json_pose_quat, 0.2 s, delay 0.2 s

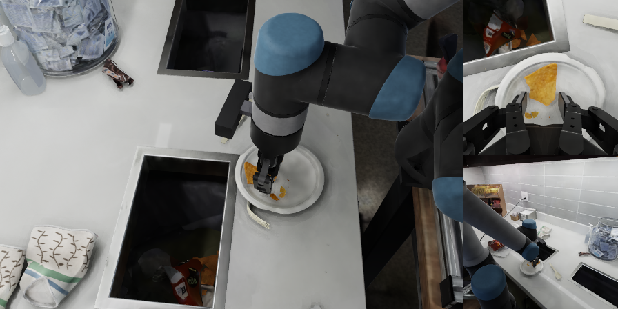R 292 97 24, 0 0 -100, -19 -98 0, 42. Camera 297 491 652, 8 -56 -83, -99 -15 0
{"arm": {"position": [0.292, 0.097, 0.024], "rotation": [0.001, 0.996, -0.095, 0.002], "gripper": 0.042}}

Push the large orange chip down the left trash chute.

{"arm": {"position": [0.293, 0.097, 0.022], "rotation": [0.000, 0.995, -0.095, 0.004], "gripper": 0.041}}
